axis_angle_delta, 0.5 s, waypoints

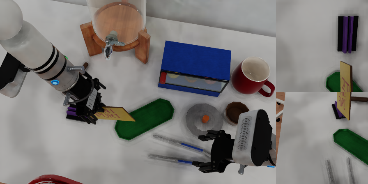R 260 -163 99, 8 58 -81, 98 -19 -4, 59. L 322 89 146, -6 -38 -92, 100 -8 -3, 3. Camera 115 -27 754, 39 5 -92, 12 -99 0

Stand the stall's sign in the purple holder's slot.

right position: -0.2 -0.9 -3.0; rotation: -0.96 0.04 0.28 16.8; gripper: 5.9
left position: 1.5 6.9 -3.8; rotation: 0.94 -0.34 0.06 21.6; gripper: 0.0
